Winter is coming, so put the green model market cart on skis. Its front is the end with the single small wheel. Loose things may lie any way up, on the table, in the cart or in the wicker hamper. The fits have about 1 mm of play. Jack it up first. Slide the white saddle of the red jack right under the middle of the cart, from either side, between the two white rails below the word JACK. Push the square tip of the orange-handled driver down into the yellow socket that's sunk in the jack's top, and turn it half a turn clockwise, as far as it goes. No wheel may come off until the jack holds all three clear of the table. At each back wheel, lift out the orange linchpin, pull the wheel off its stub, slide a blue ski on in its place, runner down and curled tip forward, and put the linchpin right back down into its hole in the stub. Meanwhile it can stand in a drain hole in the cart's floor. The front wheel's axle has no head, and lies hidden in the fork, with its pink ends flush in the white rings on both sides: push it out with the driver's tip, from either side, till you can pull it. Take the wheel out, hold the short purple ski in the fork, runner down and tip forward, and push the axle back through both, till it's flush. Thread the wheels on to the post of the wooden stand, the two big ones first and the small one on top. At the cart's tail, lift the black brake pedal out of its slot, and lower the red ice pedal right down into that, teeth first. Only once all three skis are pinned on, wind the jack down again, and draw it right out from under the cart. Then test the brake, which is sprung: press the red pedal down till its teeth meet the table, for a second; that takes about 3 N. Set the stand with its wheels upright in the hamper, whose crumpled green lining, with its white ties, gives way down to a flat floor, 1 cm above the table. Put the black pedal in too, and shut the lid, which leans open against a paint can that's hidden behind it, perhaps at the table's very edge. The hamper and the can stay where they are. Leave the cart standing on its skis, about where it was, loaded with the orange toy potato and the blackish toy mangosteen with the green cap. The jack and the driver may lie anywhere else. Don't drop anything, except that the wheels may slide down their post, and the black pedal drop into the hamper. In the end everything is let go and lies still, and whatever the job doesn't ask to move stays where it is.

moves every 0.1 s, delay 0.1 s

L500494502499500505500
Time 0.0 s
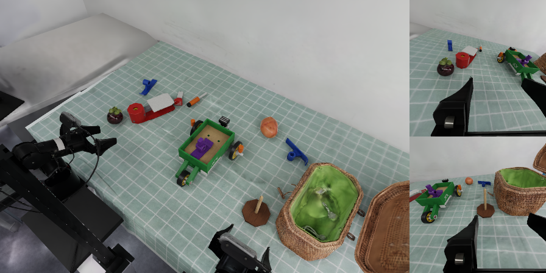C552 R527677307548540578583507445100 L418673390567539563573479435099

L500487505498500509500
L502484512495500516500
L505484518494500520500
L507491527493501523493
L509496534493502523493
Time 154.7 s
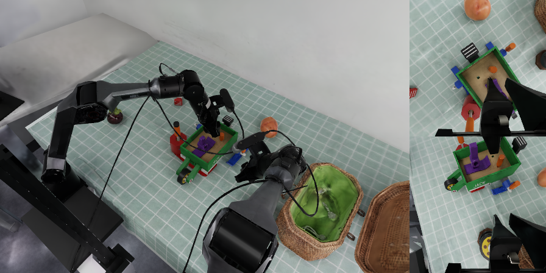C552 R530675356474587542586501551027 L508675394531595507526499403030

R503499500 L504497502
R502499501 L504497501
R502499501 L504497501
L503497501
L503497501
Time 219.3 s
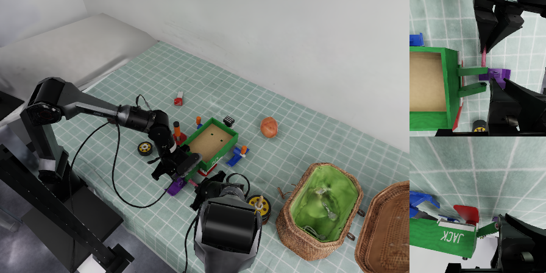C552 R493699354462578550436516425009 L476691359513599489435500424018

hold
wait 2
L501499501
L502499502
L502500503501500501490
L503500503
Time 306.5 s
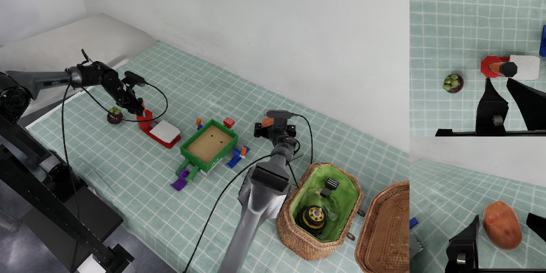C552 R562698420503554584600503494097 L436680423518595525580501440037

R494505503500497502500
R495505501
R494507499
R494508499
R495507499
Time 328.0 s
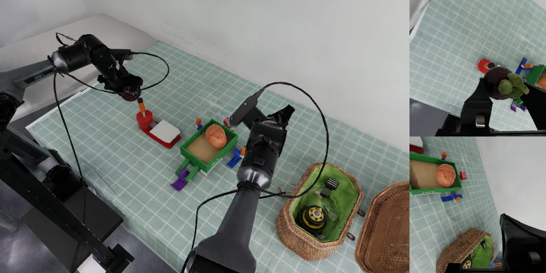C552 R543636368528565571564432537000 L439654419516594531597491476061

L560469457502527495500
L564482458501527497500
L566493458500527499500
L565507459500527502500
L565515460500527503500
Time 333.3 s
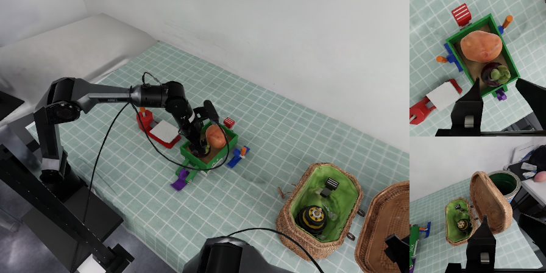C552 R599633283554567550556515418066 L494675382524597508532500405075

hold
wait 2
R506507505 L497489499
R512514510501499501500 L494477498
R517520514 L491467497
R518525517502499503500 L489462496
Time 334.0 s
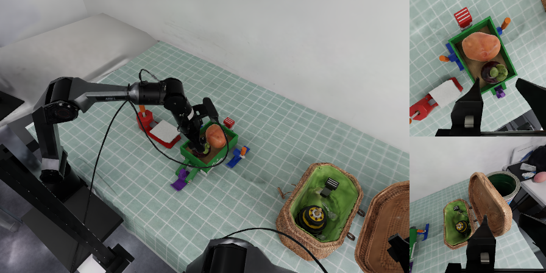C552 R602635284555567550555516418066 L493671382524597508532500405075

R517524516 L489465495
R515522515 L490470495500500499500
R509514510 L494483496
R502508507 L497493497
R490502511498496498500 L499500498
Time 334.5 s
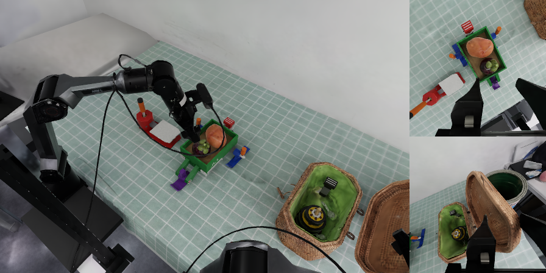C552 R609642288555567550554517418066 L490658381526596508532500405075

R481497517496494494500
R470493525493491489500
R460489533492488486500
R454492538490486486500
R452497540489485487500
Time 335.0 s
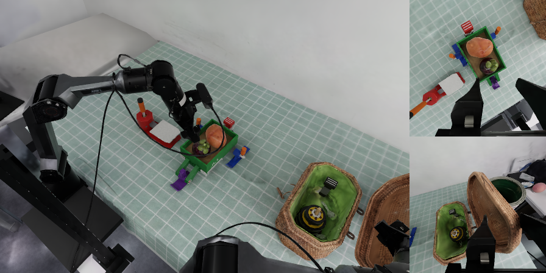C552 R603637293563561547559501419066 L490658381526596508532500405075

R451506539488485489500
R451513537486485490500
R453521535485486491500
R454527534483487492500
R457533530483489495500
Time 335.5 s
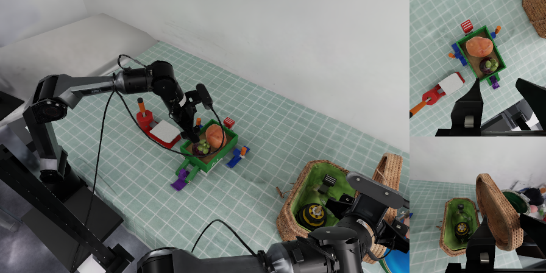C552 R586634308569553549568474432066 L490658380525596508532500405075

R461538526482490496500
R467539519483492497500
R473538515484494498500
R477540511484496499500
R479540509484498498500
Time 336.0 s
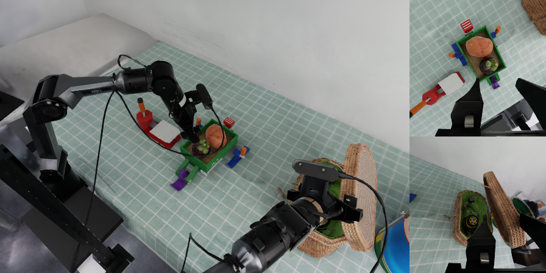C552 R572640319570553548572454448066 L490658380525596508532500405075

R480542507483499497500
R482542506482500496500
R487539503482501495500
R490534501483502494500
R494528499485502493500
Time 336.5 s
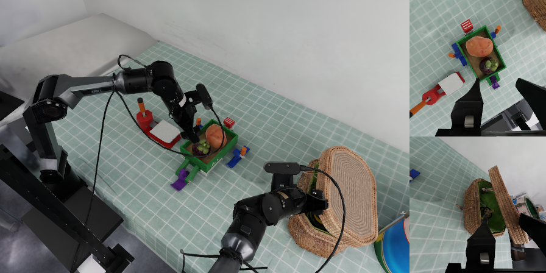C552 R563655325570559540572442461066 L490658380525596508532500405075

R496524498487502493500
R498522496488502493500
R500519495488502493500
R502512494491503494500
R504505493494503495500
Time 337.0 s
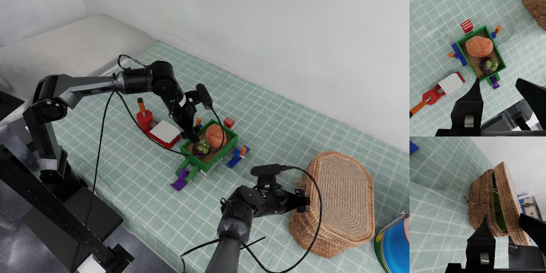C552 R559665328572561533569434471066 L490658380525596508532500405075

R500496490496502496500
R495490488497502496500
R491487486497502496500
R488485486498502497500
R487485487498501498500
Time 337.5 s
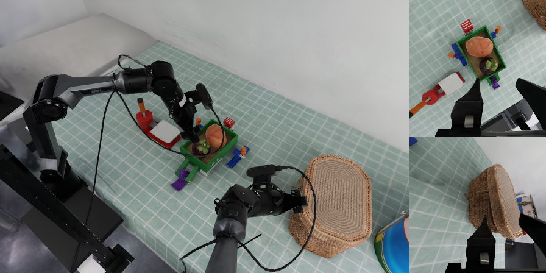C552 R556664326574561530567431473066 L490658380525596508532500405075

R487485488498501498500
R488484489498501498500
R488484490499501498500
R493488492499502497500
R498492493499502497500
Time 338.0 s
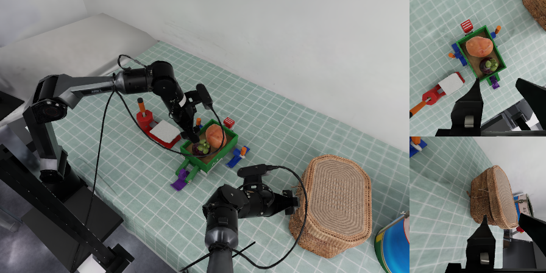C552 R550660323574561529568431474066 L490658380525596508532500405075

R502494495
R502494496
R502494496
R502494496
R502495497
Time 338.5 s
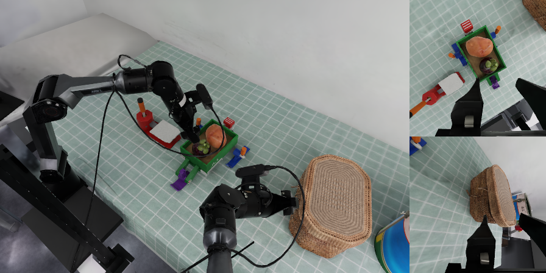C552 R550659322574561528567430474066 L490658380525596508532500405075

R502497499
R501498500
R501498500
hold
hold
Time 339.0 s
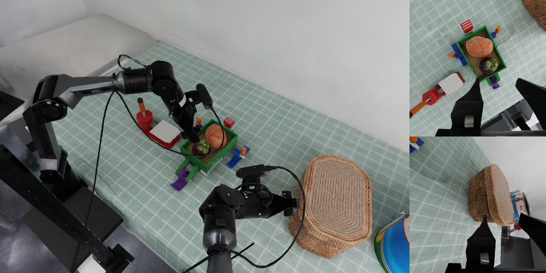C552 R550658322575560527566430473066 L490658380525596508532500405075

hold
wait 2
R498492488503504504500
R496484476507509509500
R493485454513521520500
R490492437517531530500
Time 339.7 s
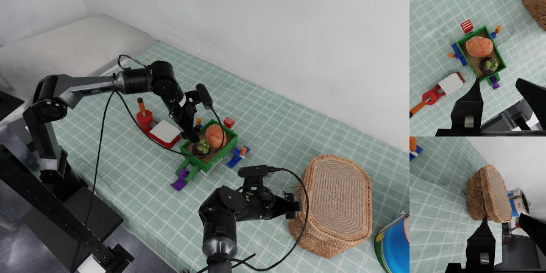C552 R550654318574561527567435465066 L490658380525596508532500405075

R486502433519535534507
R481507439519534533507
R481512452517531527508
R482513463515528523505
R487517470511527519507
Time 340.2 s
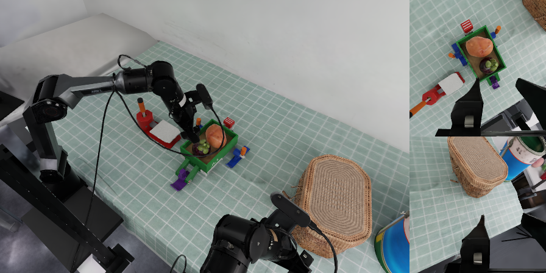C552 R545653291555583513555477420076 L490658380525596508532500405075

R491519474509526517505
R495524477508527518508
R498530478507527519506
R502538480507529524508
R506543480509531527506
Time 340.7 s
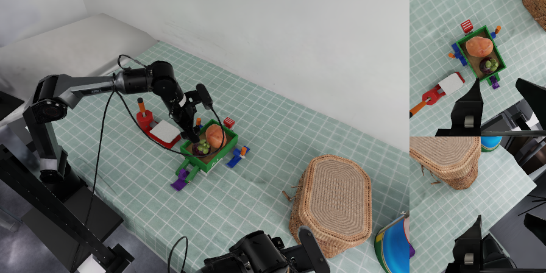C552 R543661278537593504519496402088 L490658380525596508532500405075

R512546485514533530509
R517548491519535531507
R528544501524536529500
R537538508526537525500
R550533517527538521500
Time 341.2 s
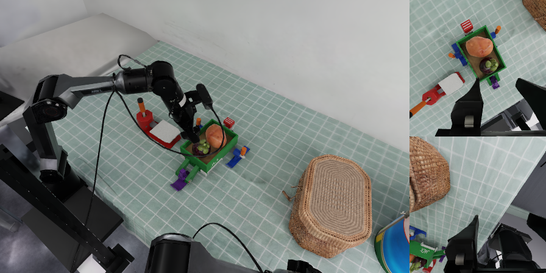C552 R548679272495599515468513406099 L490658380525596508532500405075

R558531523528539520500
R567527530528538517500
R571524534526537515500
R570517538523533512500
R567511540520529510500
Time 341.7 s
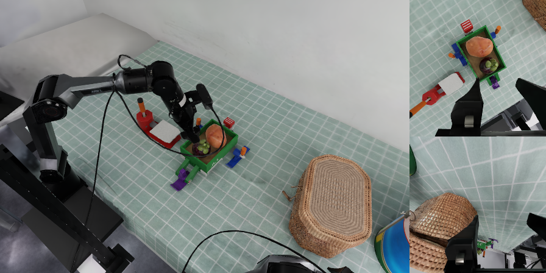C552 R572692282486583554423525441099 L490658380525596508532500405075

R551507538514520507500
R537505536509512504500
R523507531505507502500
R517509527503504501500
R511508518502503500500
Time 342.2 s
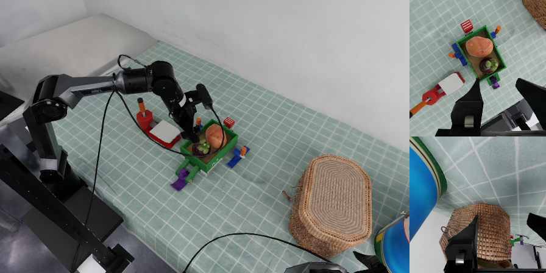C552 R589695296492573567411525462099 L490658380525596508532500405075

R508505510501503500500
R505503504501503500500
R505503502501503500500
R505503502501503500500
R504503502501503500500
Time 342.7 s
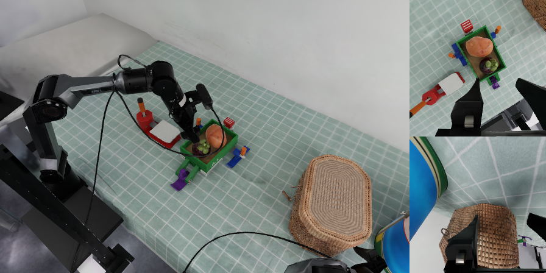C552 R590696299492573568411525462099 L490658380525596508532500405075

R504502501
R502501501
hold
hold
hold
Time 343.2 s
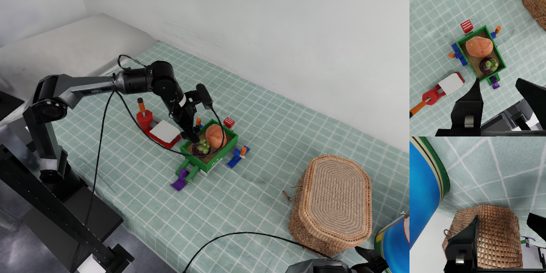C552 R591696300494573568410526464099 L490658380525596508532500405075

hold
R501501505
R503502511501501500500
R505503515
R506502517501501500500
R501501512
R496500507
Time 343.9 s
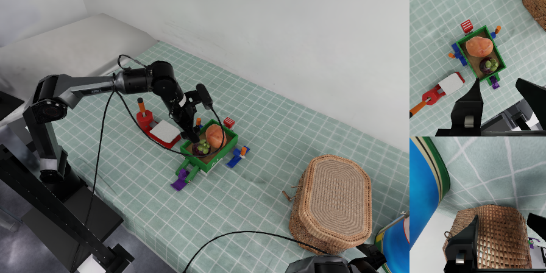C552 R592697304494572569410526466099 L490658380525596508532500405075

R492500500
R489499496
R488497495
R488497495
R486497495
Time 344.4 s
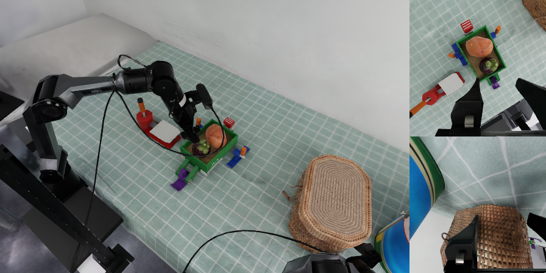C552 R590698304495572569409525467099 L490658380525596508532500405075

R485497494
R483498494
R482498494
R486498496
R489498498
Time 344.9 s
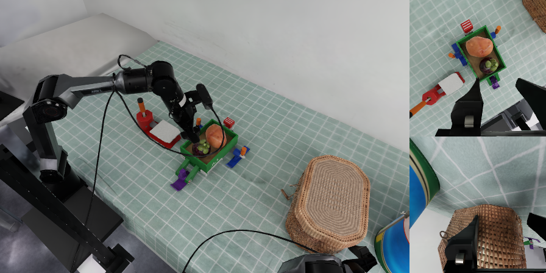C552 R586698303496572569409526468099 L490658380525596508532500405075

R492498499
R492498499
R493498499
R493498499
R494498500
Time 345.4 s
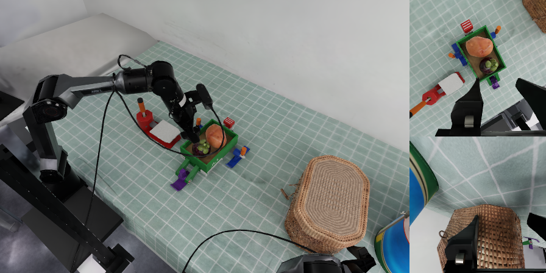C552 R585698302496572569409526468099 L490658380525596508532500405075

R495499500
R496499500
R496499501
R497499501
R498499502
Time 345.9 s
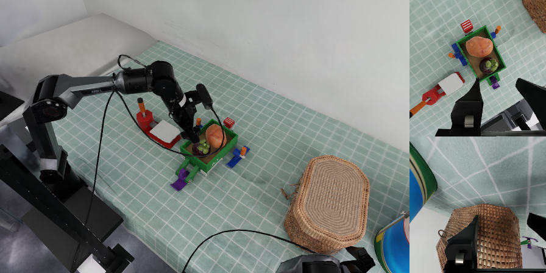C552 R585698302496572569409526467099 L490658380525596508532500405075

hold
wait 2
R497502500500501501500
R495503500
R491503499
R490503499
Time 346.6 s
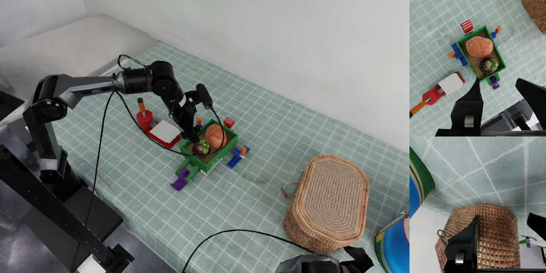C552 R583698302495572569409525467099 L490658380525596508532500405075

R490502500
R491502500
R495502500
R500502500
R504502499499503499500
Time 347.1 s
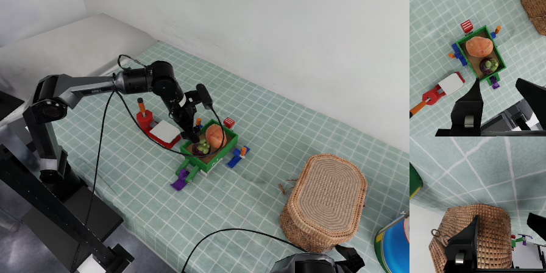C552 R578698302493572569409524466099 L490658380525596508532500405075

R505502499499503499500
R505502500499503499500
R505502500499503499500
R505502499499503499500
R505501499
R504501499
